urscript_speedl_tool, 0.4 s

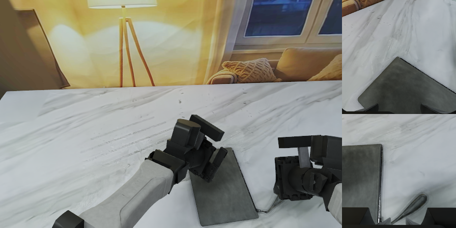R 285 607 315, -10 79 61, 99 5 10, 26. L 91 617 410, 59 58 56, 70 -3 -71, 74. Camera 696, -1 70 71, 100 2 0

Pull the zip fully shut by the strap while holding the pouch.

speedl(in_tool([0.001, 0.000, 0.000, 0.00, 0.00, 0.00]), a=5) # right
rq_move(167) # right
speedl(in_tool([-0.001, -0.010, -0.031, 0.00, 0.00, -0.01]), a=5) # left
rq_move(0) # left
